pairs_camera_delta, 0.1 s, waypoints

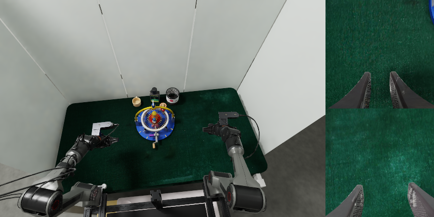R 282 99 958, 1 -5 100, 100 -1 -1, 51. L -299 174 958, 3 15 99, 99 -11 -2, 21. Camera 1051, -1 -53 -85

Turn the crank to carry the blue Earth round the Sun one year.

R: position x=+0 y=+1 z=+0 rotation rx=-0.4 ry=+0.0 rz=+0.2 grip=+1 | L: position x=-85 y=-18 z=-17 rotation rx=+9.0 ry=-5.1 rz=-2.2 grip=-1
